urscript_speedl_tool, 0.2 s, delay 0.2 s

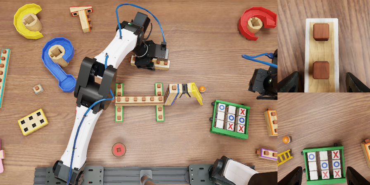R 394 689 249, 9 95 29, 95 0 -31, 51. L 76 887 416, 50 86 -9, -16 -1 -99, 54. Camera 910, 2 95 31, 100 -2 0

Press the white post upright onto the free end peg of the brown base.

speedl(in_tool([0.000, 0.000, 0.000, 0.00, 0.00, 0.00]), a=5) # right
rq_move(115) # right
speedl(in_tool([-0.002, 0.001, 0.000, 0.00, 0.00, 0.00]), a=5) # left
rq_move(216) # left
